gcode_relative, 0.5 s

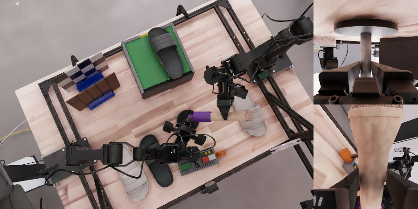R -138 -167 179, -86 35 -38, -19 46 87, 35. L -77 -47 65, 63 -71 -30, 75 67 -1, 18. Camera -164 170 1386, 16 -9 -98, -45 -89 1

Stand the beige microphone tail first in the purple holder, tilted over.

T1 G91 G1 X-3.5 Y-5.5 Z-31.6 A6.8 B-14.8 C0.8 S17.9
T2 G91 G1 X-0.2 Y-0.3 Z-1.2 A0.2 B0.2 C-0.2 S6.0
